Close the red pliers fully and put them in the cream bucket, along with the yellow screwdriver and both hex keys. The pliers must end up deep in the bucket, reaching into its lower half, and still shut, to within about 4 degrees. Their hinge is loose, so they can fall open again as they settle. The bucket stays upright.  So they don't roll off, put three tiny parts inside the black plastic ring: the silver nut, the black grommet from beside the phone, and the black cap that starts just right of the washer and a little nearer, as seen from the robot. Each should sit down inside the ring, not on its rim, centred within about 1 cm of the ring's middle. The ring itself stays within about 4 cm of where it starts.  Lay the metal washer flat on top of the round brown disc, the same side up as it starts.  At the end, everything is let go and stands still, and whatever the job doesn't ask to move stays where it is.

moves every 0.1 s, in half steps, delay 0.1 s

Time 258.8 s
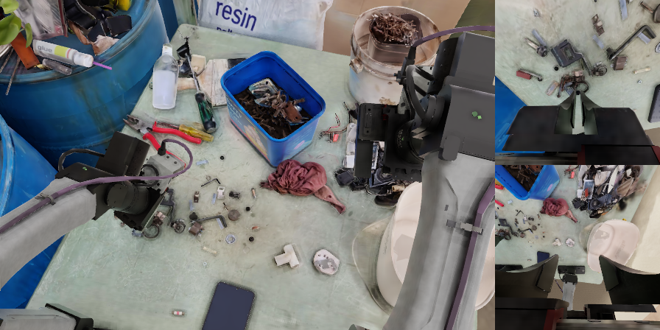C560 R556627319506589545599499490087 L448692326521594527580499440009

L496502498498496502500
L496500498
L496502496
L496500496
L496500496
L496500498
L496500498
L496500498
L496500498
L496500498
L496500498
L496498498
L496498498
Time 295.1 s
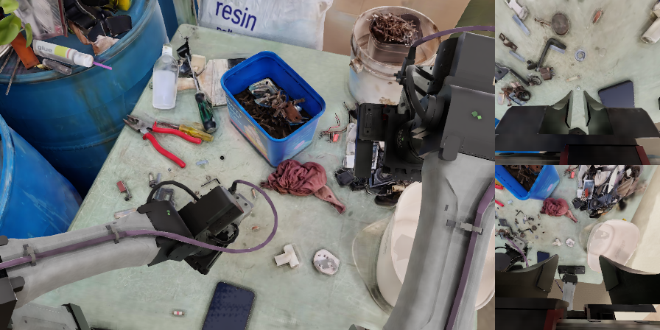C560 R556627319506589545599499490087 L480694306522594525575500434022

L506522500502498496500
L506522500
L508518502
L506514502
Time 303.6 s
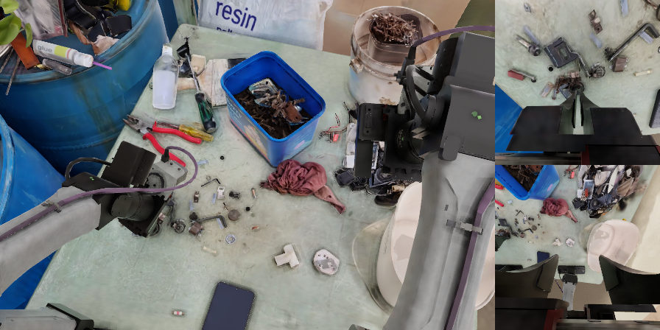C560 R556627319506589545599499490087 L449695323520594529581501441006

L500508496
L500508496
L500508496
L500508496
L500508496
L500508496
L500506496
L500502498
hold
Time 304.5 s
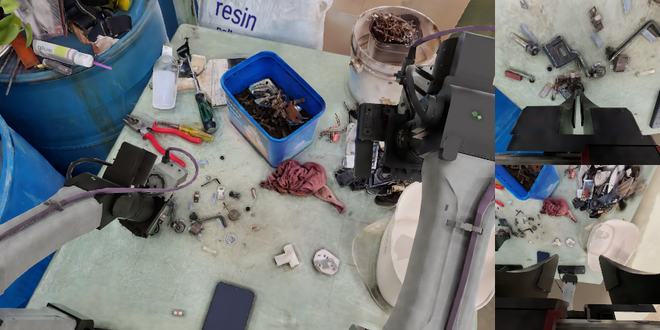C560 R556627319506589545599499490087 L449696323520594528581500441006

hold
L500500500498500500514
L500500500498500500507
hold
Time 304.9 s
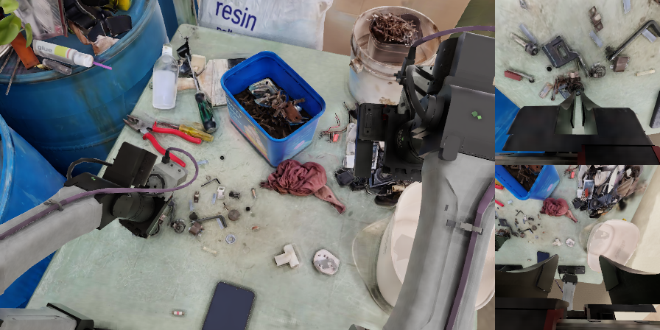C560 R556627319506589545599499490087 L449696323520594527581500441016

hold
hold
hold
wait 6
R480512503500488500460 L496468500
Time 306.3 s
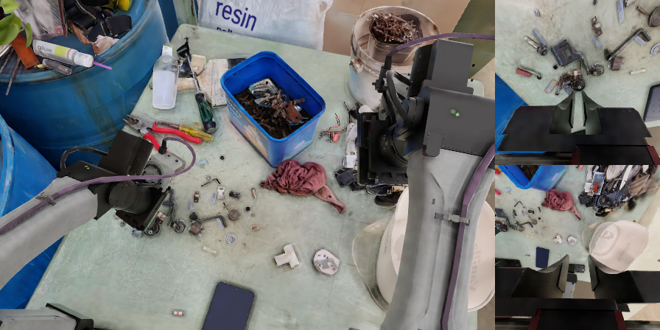C560 R550634319500592540600500502027 L448687325520594529582500443013

R443522513510460500495 L435434471500482500500
R441522515510460500500 L429442469500482500500
R439526515510460500500 L427446471502482500500
R441524517510460500500 L429450471502484500500
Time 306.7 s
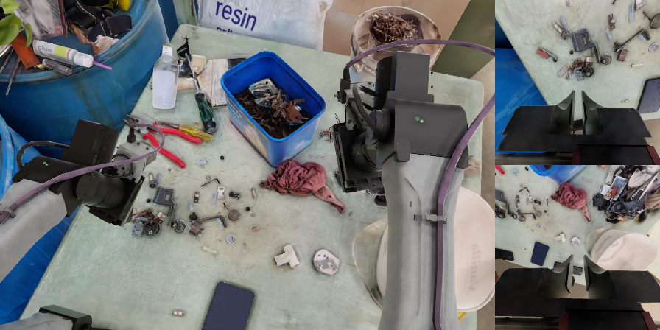C560 R541640320492592538598500521022 L436678322516593532590499456013

R441524517508460502500 L431448473504484500500
R441526517508460502500 L431448473504484500500
R439526515508460502500 L433450473504486500500
R437532513506458502500 L433448473506486500500
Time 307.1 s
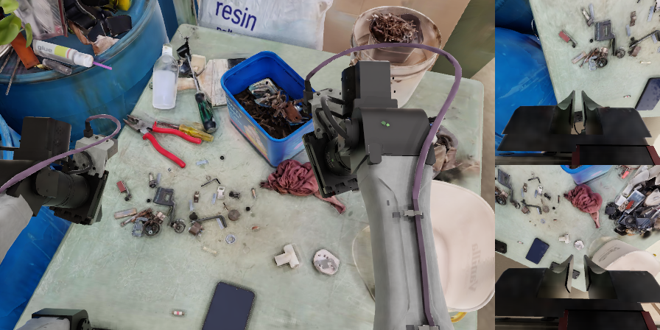C560 R532645321485592535592500539022 L423671320511593535596500470013

R437530515506458502500 L433448473506486500500
R439532515506460502500 L437450473506486500500
R439536517504460502500 L437450473506488500500
R437540517502458502500 L437450473506488500500
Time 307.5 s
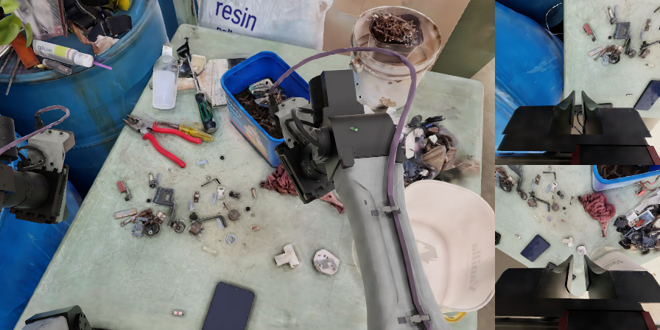C560 R524650321479592533583499556022 L411663317506592539599500485013

R437542517502460502500 L439452475506488500500
R431552517500456502500 L467468482
R425558514500450502500 L493486488
R439546515500460502500 L508498490498510498500
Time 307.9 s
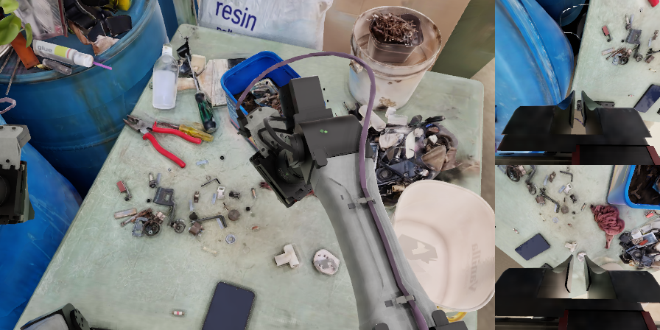C560 R515656323473592527570499572022 L402657315502591542600500494013

R435546515500458502500 L510500494498508498500
R431548515500456502500 L508498496500508500500
R440544509500462502500 L506498498500506500500
R436550507498458502500 L506496500500506502500
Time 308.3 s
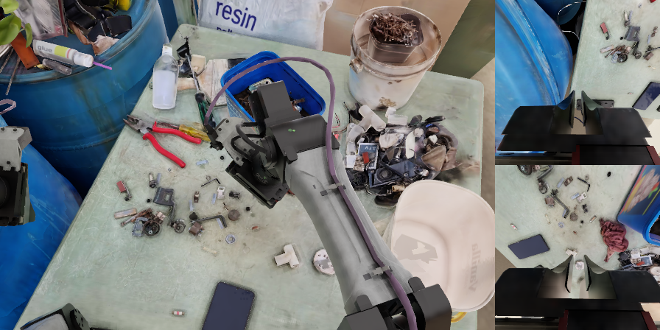C560 R505662324469593521554499584022 L402658314504591541600499493013

R434552509498456502500 L506496500502506502500
R442546507498462502500 L504496500502506502500
R436550507498458502500 L502496498
R432548509500454502500 L504498498502506502500
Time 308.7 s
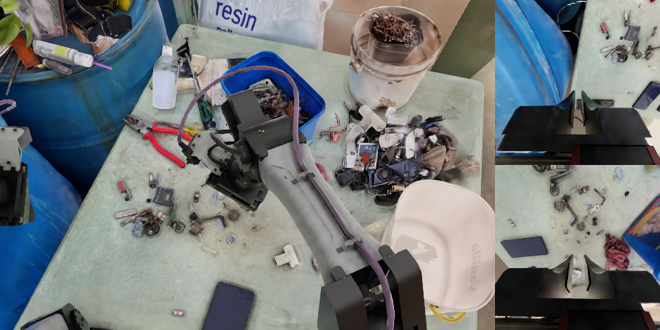C560 R497670325467594512536500593022 L402658314504591541600499493013

R440540507500462502500 L504496500502506502500
R434542509500458502500 L506498500502506502500
R429540515502454504500 L504496500502506502500
R437530515504462504500 L504496498502506502500
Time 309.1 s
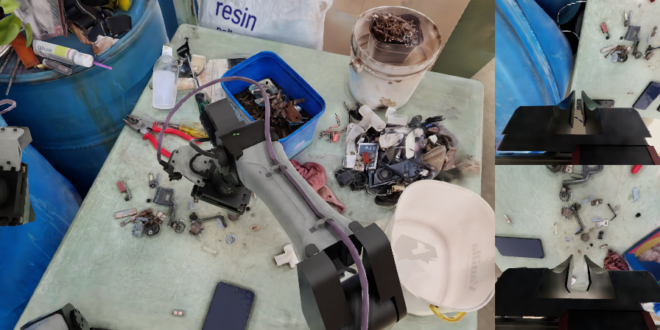C560 R490676325467594505519501598022 L402658314504591541600499493013

R435538511502460506500 L504496498
R442536507502460506500 L504496500502506502500
R440536509502460506500 L506496500502506500500
R448538506502462506500 L504496500502506502500
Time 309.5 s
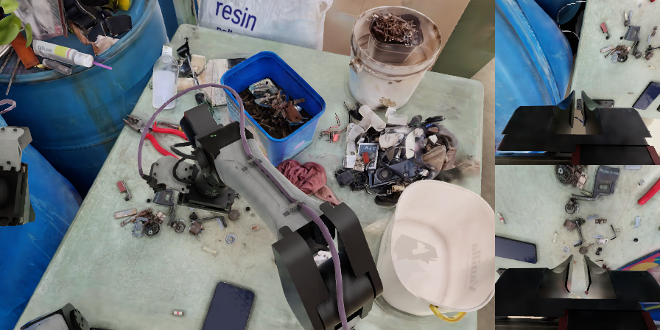C560 R482682326467594500501501600022 L402658314504591541600499493013

R456532504502468506500 L506498500502506502500
R462528504500472506500 L506496500502506502500
R466524504500476506500 L504496498502506502500
R468522502500478506500 L504498498
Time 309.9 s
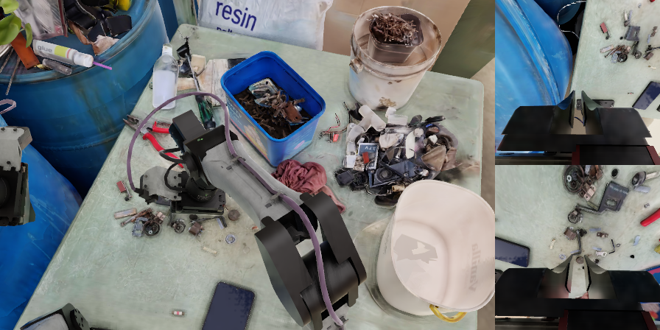C560 R479687327467594496489500599022 L403658314504591541600499493013

R472520501500482504500 L504496498
R474518499498484504500 L504498500502506502500
R484514499496490502500 L504498498
R494510500496496500500 L504496498502506502500
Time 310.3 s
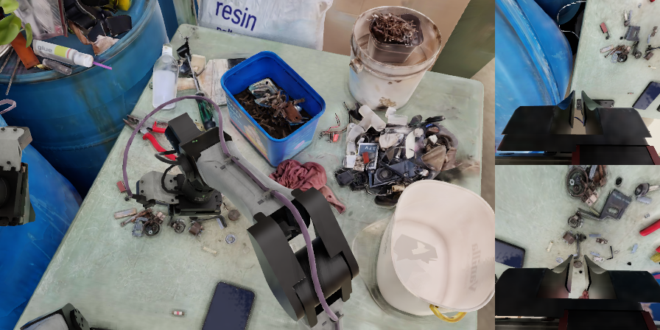C560 R477689327468594495483500599022 L403658314504591541600499493013

R496508500 L504496500502506502500
R496506498 L504498500502506502500
R496506498 L506498500502506502500
R496506498 L504496500502506502500
R496506498 L504496498
R496506498 L504498498
R496506500 L504498500502506502500
R494506500 L504496500502506502500
R494506500 L504496498
R496506500 L504498498502506502500
R496508498 L506498500502506502500
R496506498 L506496500502506502500
R496508498 L504496500502506502500
R496508498 L504498498
R498524500 L504496498
R506554498 L504498498
R510570496 L504496498
R510564492 L504498498
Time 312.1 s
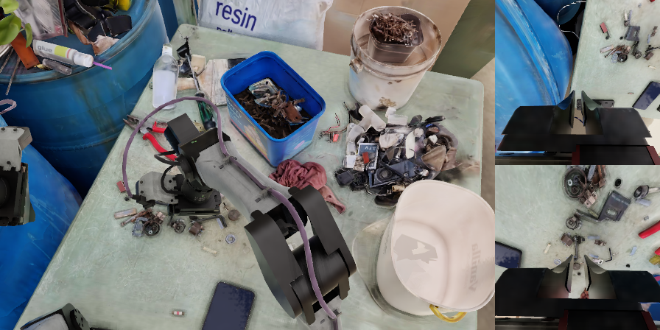C560 R477693327468594495482499598022 L402658314504591541600499492013

R504540496 L504496500502506502500
R500520502 L504498498
R502514500 L504498500502506502500
R504516496 L506498500502506502500
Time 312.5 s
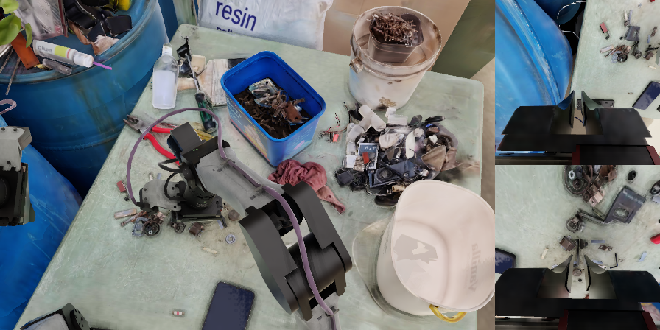C560 R477696327468594495482499598022 L402658314504591541600499492013

R506516494 L506496500502506502500
R506516494 L504496498
R506516492 L504496498
R506516492 L504498498
R506514492 L504498500
R506514492 L504496498
R506514492 L504496498
R506514492 L504498500
R506514492 L504498500
R506514492 L504496500
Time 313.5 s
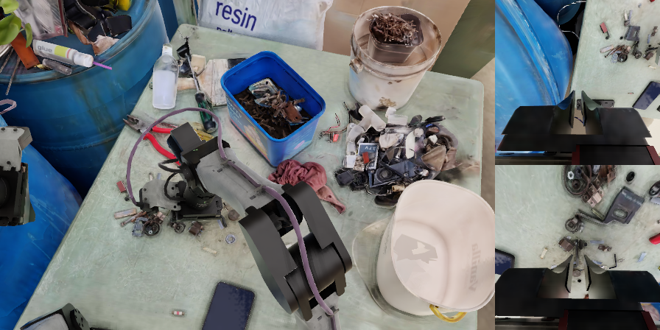C560 R477696327468594495481499598022 L402658314504591541600499492013

R506512494 L504498498
R502508496 L504496500
L504496500
L506498500502506502500
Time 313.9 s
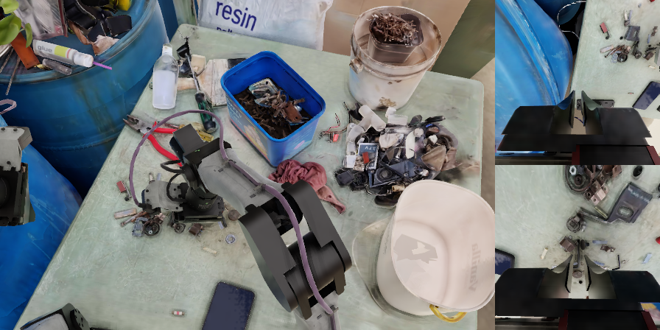C560 R478698327468594493481501598022 L402658314504591541600499492013

L504498498
R500502500500502500478 L504498498
R500502500500502500478 L504496498
R500502498498502500491 L506498500502506502500
R500502498498502500495 L506496500502506502500
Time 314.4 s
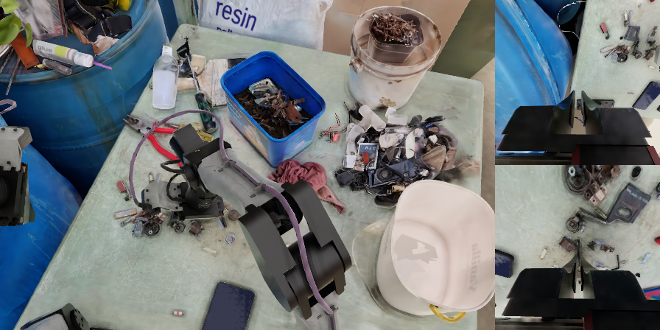C560 R478698327467594494481500598006 L402658314504591541600499492013

R500502498498502500495 L504496498
R502502498498502500495 L504498498
L504496498
L504496498
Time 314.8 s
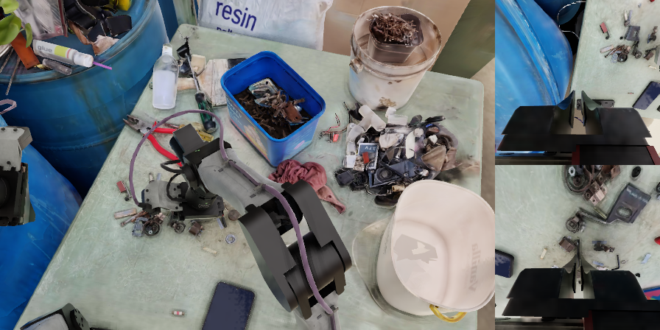C560 R478698327467594493482501598005 L402658314504591541600499492013

L504496498
L504498498
L504498500
L504498500
L506496500
L504498498
L504496498
R508460500500498498495 L504498498
R514416503 L506496500502506502500
R534390500500512500495 L504498500
R552374496502526500495 L504496498
R575384482502534500495 L504496498
R583394478504540500495 L504498500
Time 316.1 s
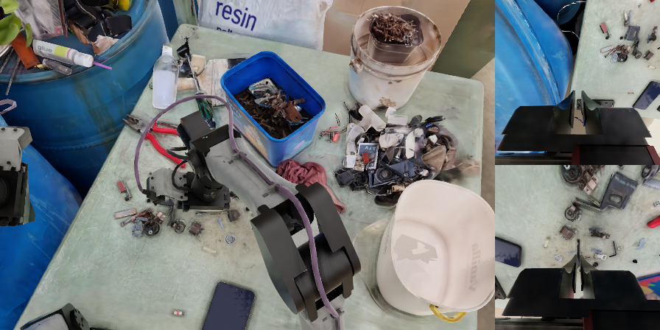C560 R485685328466594497494501600006 L402658314504591541600499492013

R577418474502536498495 L504498498
R580434468500538496495 L504496498
R582438468500538496495 L504496500
R575440472502536496495 L506498500500506500500
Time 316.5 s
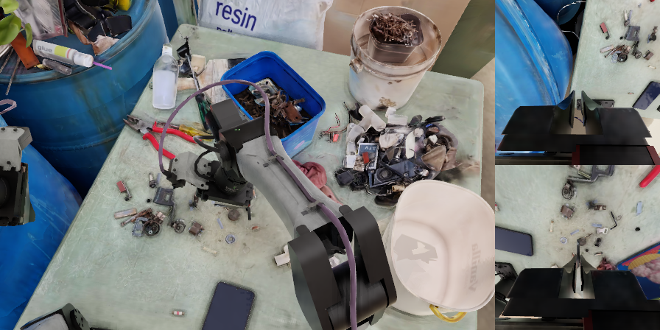C560 R495679326465594501511503599006 L402658314504591541600499492013

R579432474506538496495 L506498500
R581432474506538496495 L504496500
R575440472504534494495 L504496498502506502500
R577438472504536494495 L506496498502506502500
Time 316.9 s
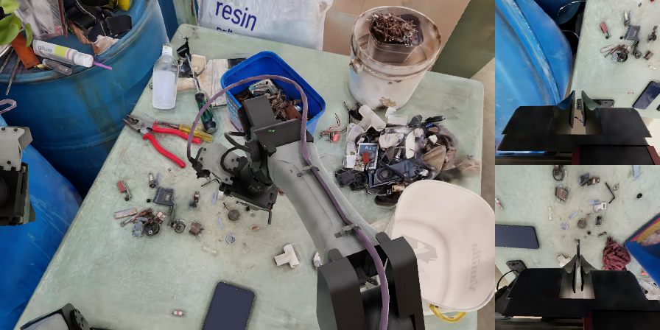C560 R508672324466593510532502595006 L402658314504591541600499492013

R580440468502538494495 L506496498502506502500
R576444468502536496495 L506496498502506502500
R580442466504536496495 L504496498
R580442462502536496495 L504496498
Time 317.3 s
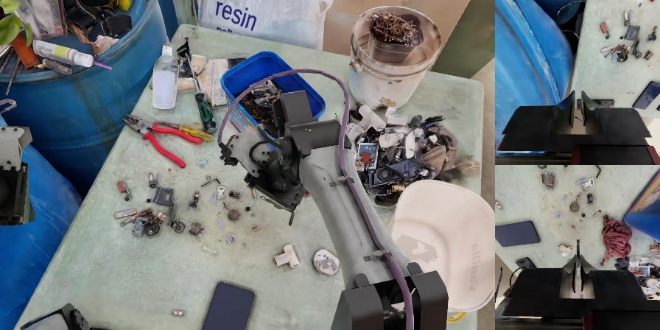C560 R517667323467593516547502588006 L402658314504591541600499492013

R574444463502534494495 L504496498
R574444463502534494495 L504496498502506502500
R576440464504536494495 L504496498502506502500
R572438467506534494495 L504496498
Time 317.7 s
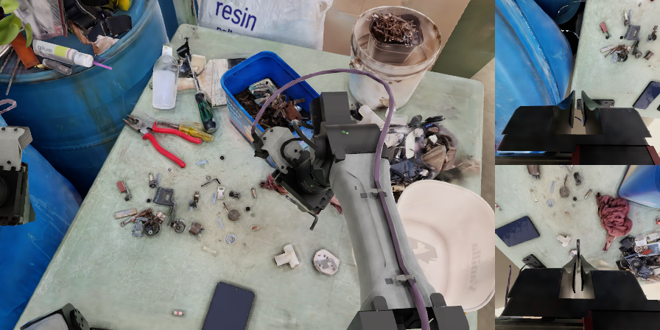C560 R529663320470593519563504577006 L402658314504591541600499492013

R574434467508536494495 L504496498
R576432468508536494495 L504496498
R568436469508532494495 L504496498
R570438465508532496495 L504496498
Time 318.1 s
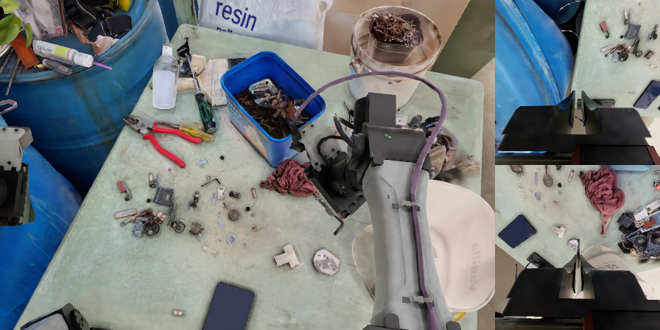C560 R541658317475593525578504563006 L402658314504591540600500491013

R570442463508534496495 L504496500
R560446465508528496495 L504496500
R560448465510528496495 L502496500
R562448463512528497495 L502496500
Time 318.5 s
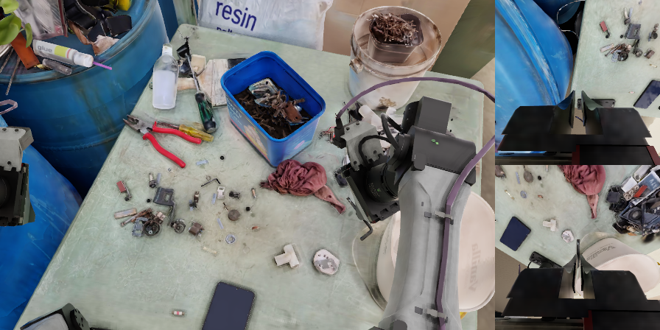C560 R553656314479593529588505548006 L402658314504591540600500491013

R556450467512524497495 L504496500
R558452467512522495495 L504496500
R558454467512522495495 L504496500
R556458469512520495495 L504496500
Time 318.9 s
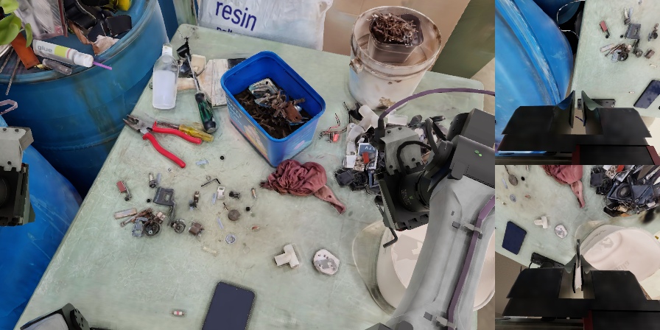C560 R565654309484593534595505530006 L402658314504591540600500491013

R560462467510524492495 L504496500
R562466467510524492495 L502496500
R559468471508524492495
R561480473508528492495
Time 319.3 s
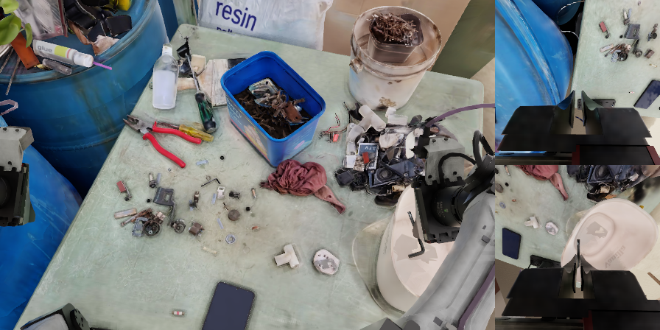C560 R576653303491592538599504512006 L403657314504591541600500490013

R565494477506534492495
R555524483506542494495
R546550492506546492495
R528540499506534492495
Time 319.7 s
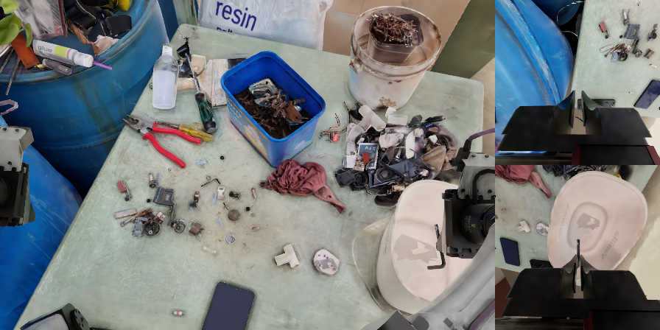C560 R583659299495592538599508493006 L403657314504591541600500490013

R530532505507534484495
R534532510509540478495
R528536505507538478495
R526540507507530478495
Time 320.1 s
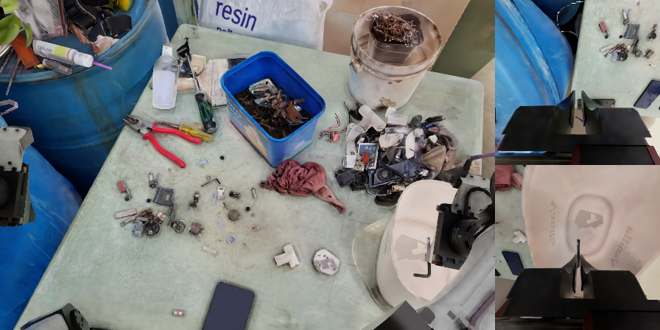C560 R583671298499593536597510476006 L403657314504591541600500490013

R531540513509520476495
R531544513509514476495
R531526515509508476495
R533518520511506476495
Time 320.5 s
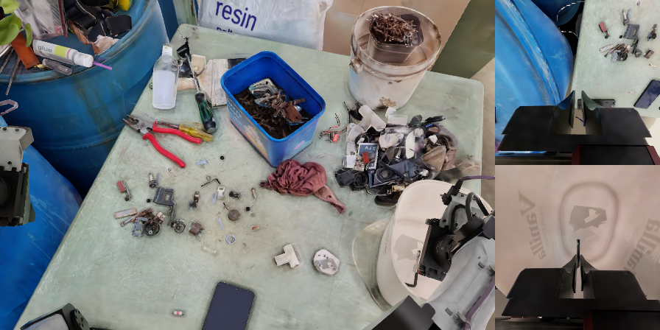C560 R583683296503594535594509468006 L403657314504591541600500490013

R533514520509504476495
R527518515507502480495
R525514515507502482495
R525510515505500482495
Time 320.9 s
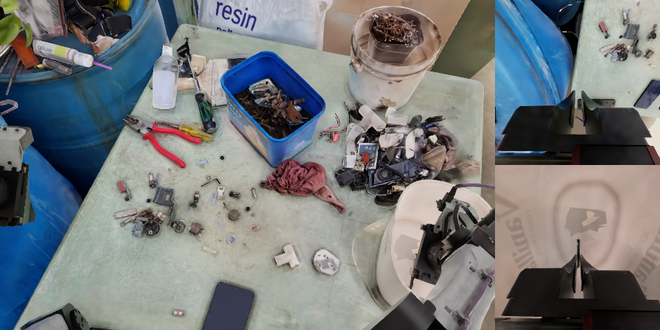C560 R584688297506593537594507467006 L403657314504591541600500490013

R523508515505500484495
R523506513503500486495
R521504513503500486495
R522504511503500486495
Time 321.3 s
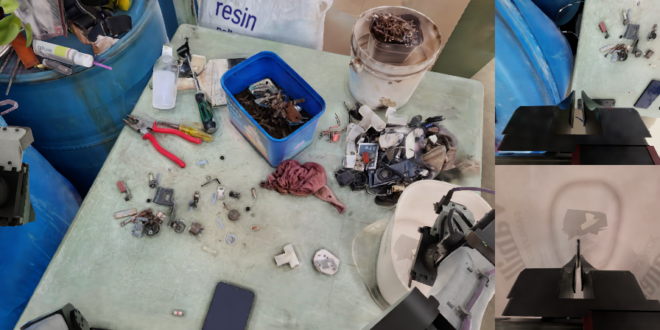C560 R584691298507592538594506467006 L403657314504591541600500490013

R520504509503500486495
R520498511503500486495
R520492511503500486495
R520488509503500486495
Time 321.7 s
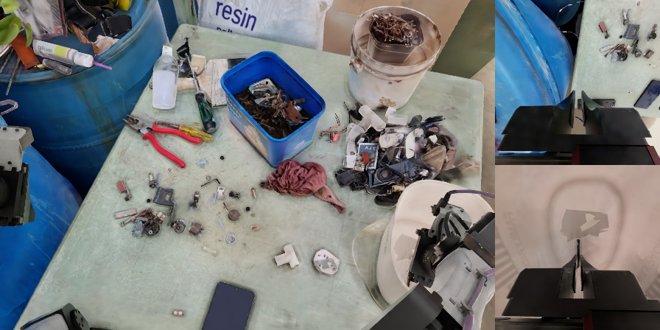C560 R585693298507592538594506468006 L403657314504591541600500490013

R518488509501500486495
R516488507501500486495
R516488507501500488495
R516488507501500488495
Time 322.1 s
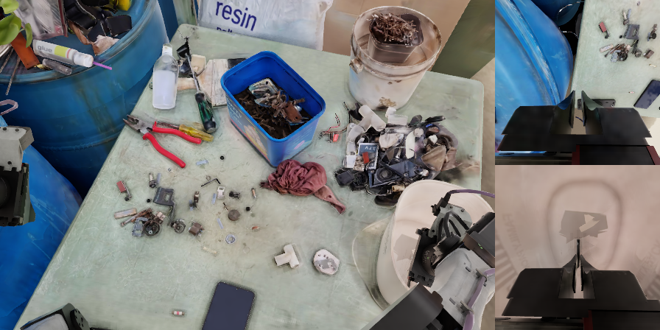C560 R585694298508592538594506467006 L403657314504591541600500490013

R516486509501500488495
R516486509501500488495
R516486509501500488495
R516486509501500488495
R516486509501500488495
R516486509503500488495
R514486509502500490495
R512486507502500492495
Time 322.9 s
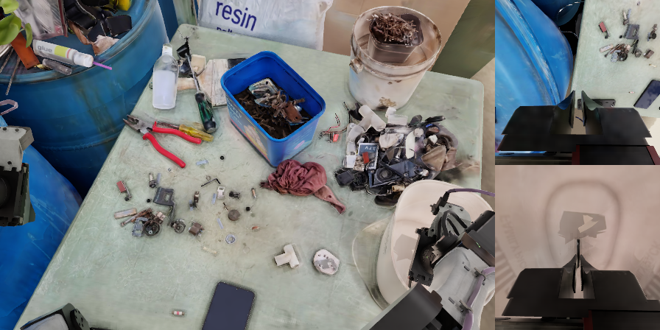C560 R586694298510592537595503467006 L403657314504591541600500490013

R508488506502500494495
R508486506504500494495
R508486506504500494495
R508486506504500494495
R508486506504500494495
R506486506504500494495
R506488506504500496495
R506488506
R506488506
